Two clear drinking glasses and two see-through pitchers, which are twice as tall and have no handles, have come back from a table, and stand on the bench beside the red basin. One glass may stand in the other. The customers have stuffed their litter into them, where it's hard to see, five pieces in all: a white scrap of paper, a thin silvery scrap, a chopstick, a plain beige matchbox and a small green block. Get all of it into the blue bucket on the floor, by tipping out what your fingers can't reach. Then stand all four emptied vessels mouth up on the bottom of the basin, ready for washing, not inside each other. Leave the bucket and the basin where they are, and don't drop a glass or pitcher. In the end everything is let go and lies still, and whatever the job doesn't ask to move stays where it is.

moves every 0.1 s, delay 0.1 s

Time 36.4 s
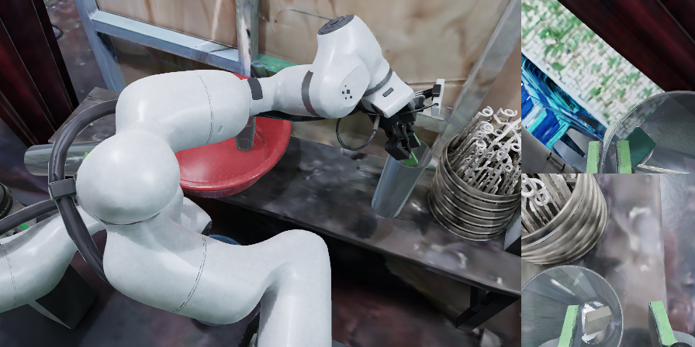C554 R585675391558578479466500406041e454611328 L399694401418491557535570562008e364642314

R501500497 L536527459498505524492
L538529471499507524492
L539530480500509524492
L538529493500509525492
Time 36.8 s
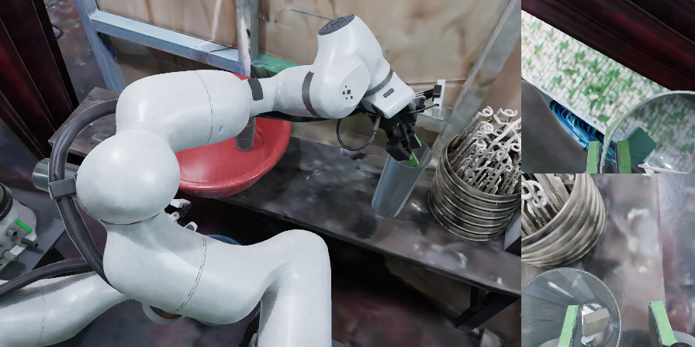C554 R585675390558578478466499406041e454611328 L412707386432465565512581557008e372659315

L536526498500508526492
L534519501499504526492e518523516
L532517501499502526492e519516517
L529512500498498525492
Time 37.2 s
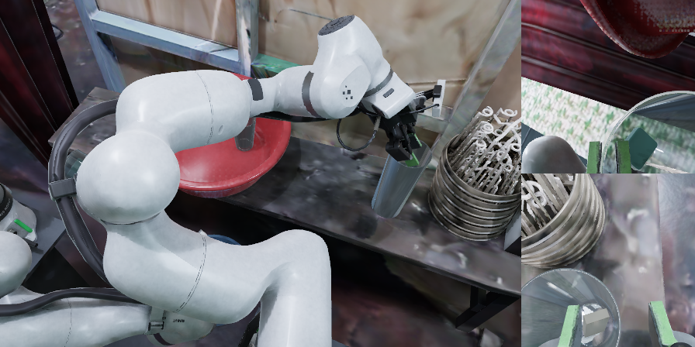C554 R585675390558578478466499406041e454611328 L426719386456444571483582554008e377675319

L527509499498496526492
L523507494499495526492
L521506492499493525492
L518503493500491522492
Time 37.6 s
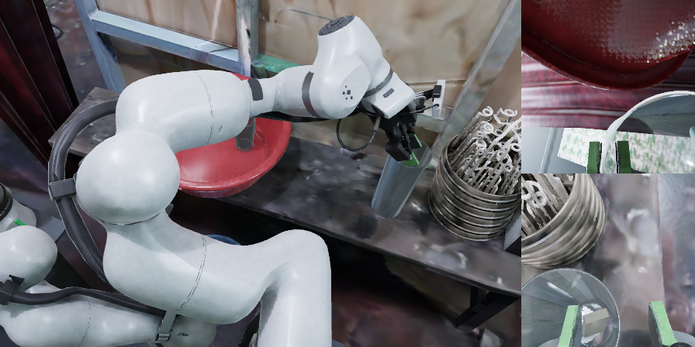C554 R585675390558578478466499406041e454611328 L435724386475434571447571547008e382680324

L517502494500491519492
L513501493500493515492
L511500492501495512492
L506498494501498506492
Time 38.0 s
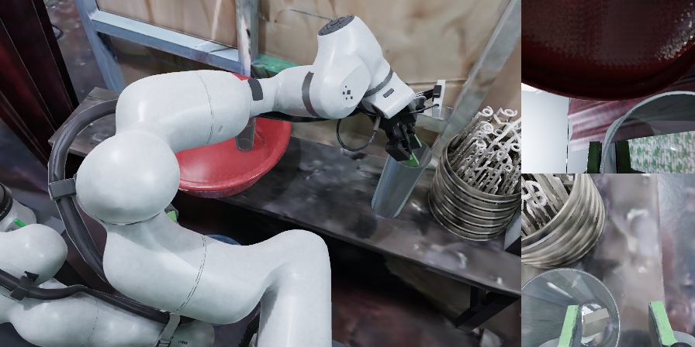C554 R585675390558578478466499406041e454611328 L440726384484429569424553538008e383684327

L504498497
L502497498
L502496498
L502496498
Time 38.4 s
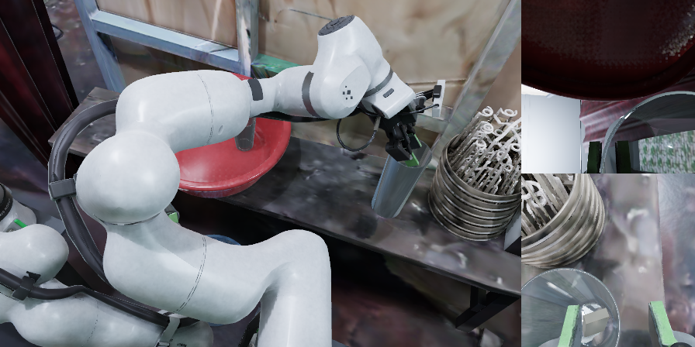C554 R585675390558578478466499406041e454610328 L441726384486429569422550536008e383684327

L502496498
L501498499
hold
hold
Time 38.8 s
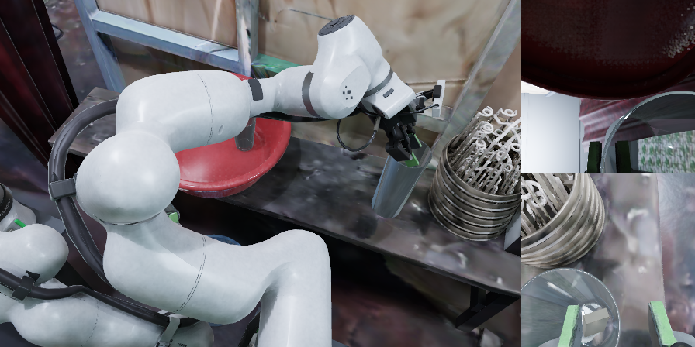C554 R585675390558578478466499406041e454610328 L442726383486428568422551537008e383684327

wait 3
R502500500500495500500 L490491498502501495492
R504500500500490500500 L480482496504501489492
R506501498501484500500 L469471494505499483492
R507501499501481500500 L465467494506499479492
R508501499501478501500 L463463496506499476492
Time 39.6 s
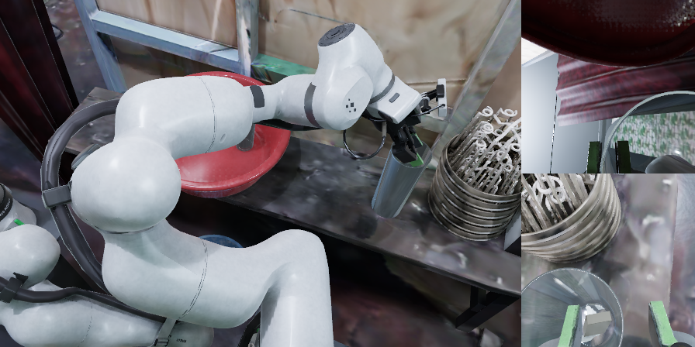C554 R587675391562578489483499401041e455607323 L432717381473428563434562542008e382678324

R509502500500476501500 L464463497506498475492
R510502501501477500500 L467463498506497474492
R509503501501478500500 L470465499506497474492
R508502503500479500500 L475466503506496474492
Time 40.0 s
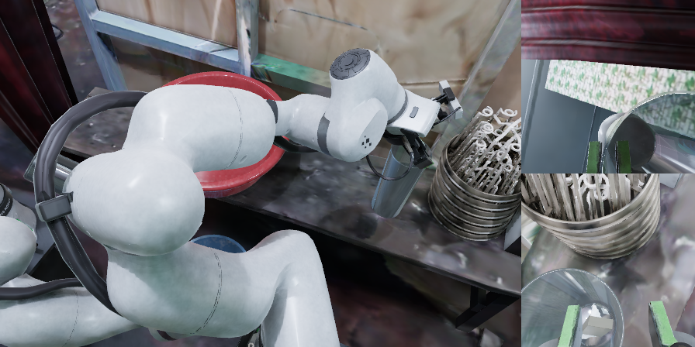C554 R590676391561578510517499401041e463598313 L419701380445437555460578548008e380665320

R508502503501481501500 L477465503506496474492
R507503504501483500500 L482464506506496473492
R506504503501483500500 L484464508506496473492
R505505504500485500500 L490463512506496474492
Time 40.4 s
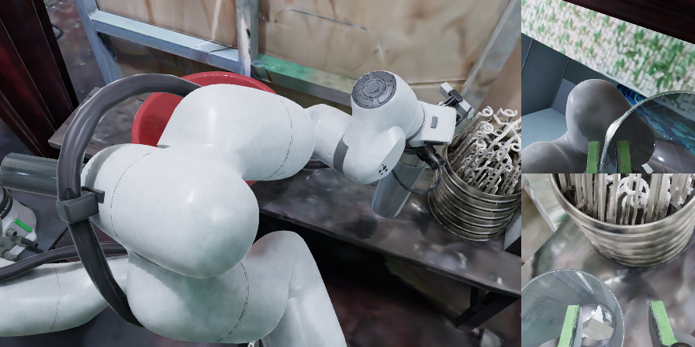C554 R593678393555578528547499412041e477588306 L410684382419463545493583555008e377650319

R506505504501486501500 L494463514507496474492e489479498
R506507505501488500500 L500464517507497474492e492483499
R505509504501489500500 L504465519507498474492
R504514503500493500500 L511466523506499474492
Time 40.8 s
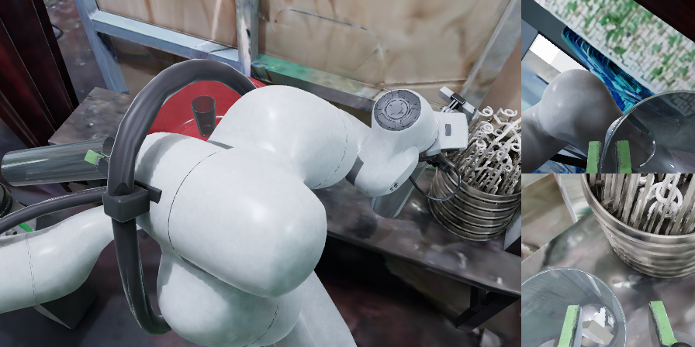C554 R595681395549579537561499421041e489583303 L410669388408489539518575563008e374641319

R504517503501497500500 L516467528506500473492
R504516502 L524469532507502474492
R503514501 L528473533507503475492
R502508501 L532479536507505476492e510496509
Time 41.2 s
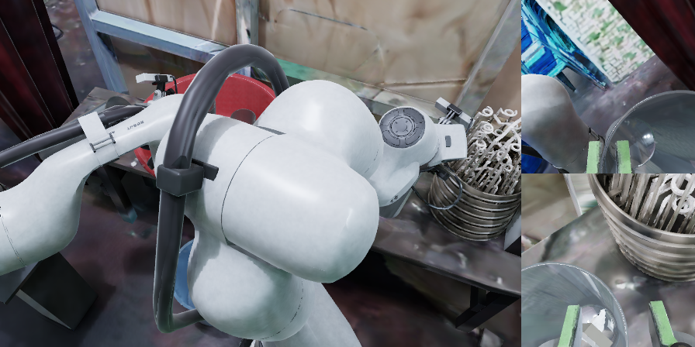C554 R596689396547579540564500424041e499581305 L418655401411522541546556569008e375632323

R503506501 L534482539507506476492e509497509
R503503500500500499460 L534491541508505476492
R502500500500500499460 L533499541508504475492
R502498500500500499461 L527514539506501475492
